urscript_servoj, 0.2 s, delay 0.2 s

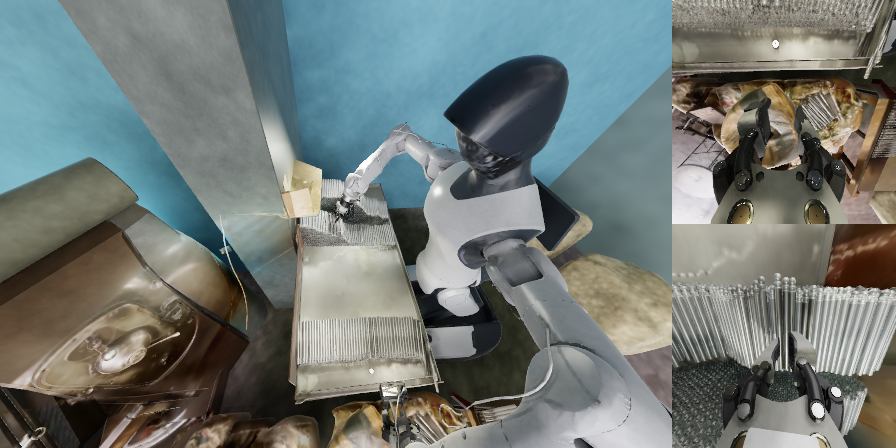R joints 6 -16 -23 -109 -66 -26 24, 444 -288 152, 47 26 -84, 87 4 50, 11. L joints 126 36 -72 -80 66 -35 46, 314 503 189, 1 -38 -93, -100 -3 0, 29. Camera 476 444 1009, -4 -64 -77, -100 6 -1
servoj([0.0993, -0.2816, -0.4054, -1.9106, -1.1568, -0.4543, 0.4208]) # right
rq_move(233) # right
servoj([2.1916, 0.6360, -1.2609, -1.3936, 1.1498, -0.6026, 0.8084]) # left
rq_move(193) # left

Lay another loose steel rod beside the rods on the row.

servoj([0.1005, -0.3248, -0.3984, -1.8647, -1.1340, -0.4659, 0.4172]) # right
rq_move(235) # right
rq_move(192) # left
